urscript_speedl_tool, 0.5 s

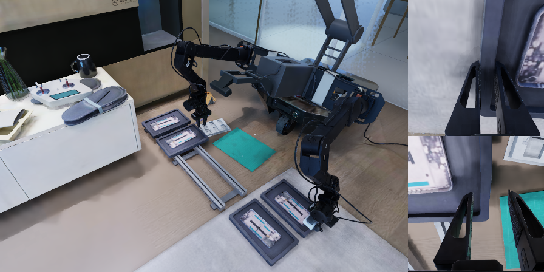R -15 912 1146, 1 100 1, 84 -1 54, 33. L 469 982 573, 1 100 0, -58 0 81, 10. Camera 1024, 0 66 75, 100 0 0

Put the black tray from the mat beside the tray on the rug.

speedl(in_tool([-0.001, -0.001, 0.000, 0.00, 0.00, 0.00]), a=5) # right
rq_move(170) # right
speedl(in_tool([-0.001, -0.001, 0.001, 0.00, 0.00, 0.00]), a=5) # left
rq_move(255) # left
